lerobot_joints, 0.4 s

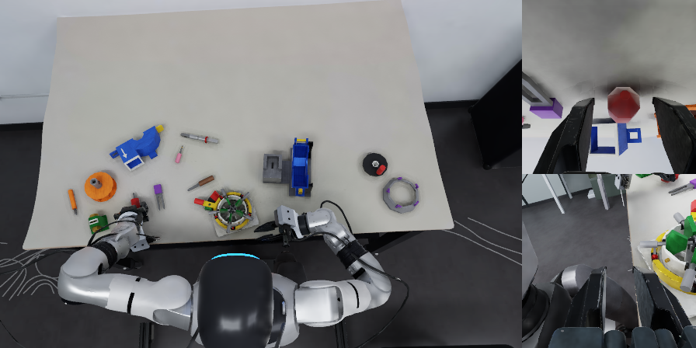R joints -11 -49 32 -13 38 10 63, 173 -28 75, -14 95 -28, 97 8 -23, 20. L joints -66 94 -117 -13 66 9 -20, 269 318 17, 62 17 -77, -26 97 1, 43. Camera -10 -36 1051, 34 0 -94, -1 -100 -1
{"right_j1.pos": -10.5, "right_j2.pos": -49.1, "right_j3.pos": 32.2, "right_j4.pos": -13.0, "right_j5.pos": 38.2, "right_j6.pos": 9.8, "right_j7.pos": 63.5, "right_grip.pos": 24, "left_j1.pos": -66.3, "left_j2.pos": 94.1, "left_j3.pos": -116.8, "left_j4.pos": -13.3, "left_j5.pos": 65.7, "left_j6.pos": 9.5, "left_j7.pos": -20.3, "left_grip.pos": 52}

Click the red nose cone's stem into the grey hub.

{"right_j1.pos": -10.5, "right_j2.pos": -49.1, "right_j3.pos": 32.2, "right_j4.pos": -13.0, "right_j5.pos": 38.2, "right_j6.pos": 9.8, "right_j7.pos": 63.5, "right_grip.pos": 25, "left_j1.pos": -66.4, "left_j2.pos": 93.7, "left_j3.pos": -116.7, "left_j4.pos": -13.4, "left_j5.pos": 65.1, "left_j6.pos": 9.7, "left_j7.pos": -21.0, "left_grip.pos": 13}
